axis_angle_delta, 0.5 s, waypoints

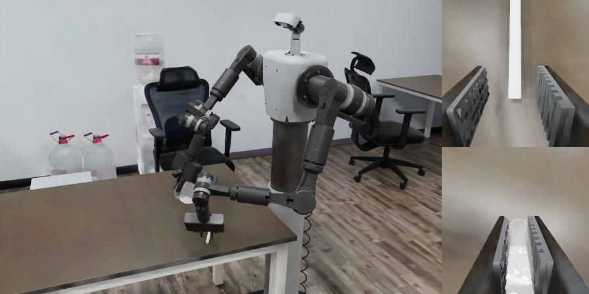R 543 33 139, 42 -4 -91, 29 -94 17, 13. L 491 269 41, -25 -52 -82, -90 43 0, 33. Camera 949 1675 939, -32 -88 -34, -94 34 0

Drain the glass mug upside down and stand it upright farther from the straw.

right position: 4.0 -9.3 7.6; rotation: -0.34 -0.93 -0.12 38.0; gripper: 0.0
left position: -0.5 -0.9 0.9; rotation: 0.90 -0.43 -0.02 16.8; gripper: 3.3
